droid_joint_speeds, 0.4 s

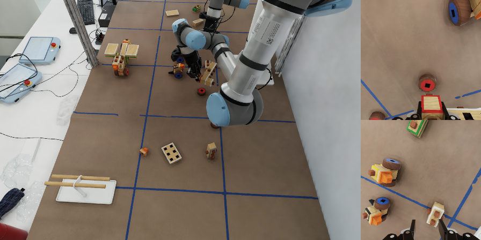R joints 14 -66 114 -77 92 152, 280 -51 128, 16 30 -94, -92 -31 -26, 45. L joints -32 -123 -105 -67 -126 -34, 324 205 114, -34 13 -93, -41 -91 3, 32. Camera 385 1124 1007, 2 -57 -82, -100 -4 0

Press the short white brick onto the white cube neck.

[0.01, -0.01, -0.23, 0.33, 0.15, 0.37, 0.48, 0.02, 0.01, 0.05, -0.07, 0.02, 0.00, 1.00]
